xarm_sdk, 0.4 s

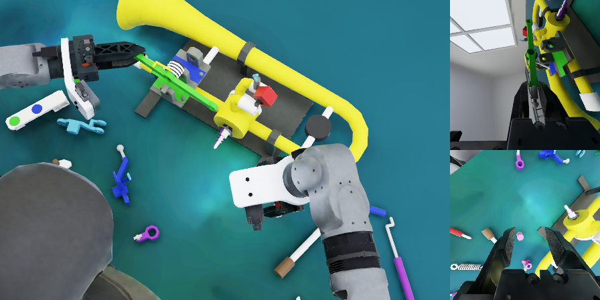R 255 -124 121, -8 44 -90, 81 55 20, 47. L 365 124 179, 57 -81 -13, 2 17 -99, 14. Camera 6 -175 949, 33 14 -93, 40 -92 0
right.set_servo_cartesian([254.7, -123.6, 120.5, 167.5, -23.5, 129.3])
right.set_gripper_position(491)
left.set_servo_cartesian([365.1, 123.8, 178.7, -97.7, 6.3, -145.7])
left.set_gripper_position(150)

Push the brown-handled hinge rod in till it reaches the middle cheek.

right.set_servo_cartesian([230.9, -158.2, 91.0, 171.7, -11.7, 143.4])
right.set_gripper_position(499)
left.set_servo_cartesian([364.8, 123.6, 178.1, -97.7, 6.2, -145.9])
left.set_gripper_position(0)
